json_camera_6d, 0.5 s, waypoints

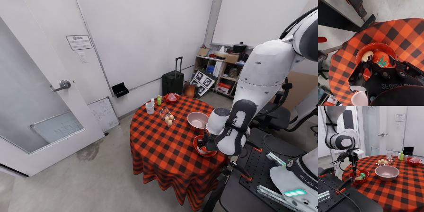R 317 291 714, 4 77 63, -100 3 2, 59. Camera 748, -3 -78 -63
{"arm": {"position": [0.317, 0.291, 0.714], "rotation": [0.003, 0.633, -0.774, -0.999, 0.031, 0.022], "gripper": 0.059}}

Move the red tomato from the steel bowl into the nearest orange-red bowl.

{"arm": {"position": [0.314, 0.294, 0.715], "rotation": [-0.009, 0.626, -0.780, -1.000, 0.018, 0.026], "gripper": 0.070}}
